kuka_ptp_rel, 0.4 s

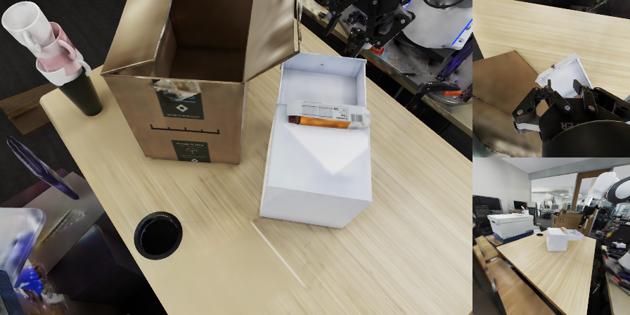R joints -2 -28 -1 -164 -11 148 3, 393 -30 217, 20 -12 -97, -6 99 -14, 59. Camera 819 174 620, -30 -34 -89, -75 66 0

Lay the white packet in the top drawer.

PTP_REL {A1 -1.77, A2 5.48, A3 5.05, A4 6.29, A5 1.87, A6 -2.40, A7 18.14}
GRIP(57.9)
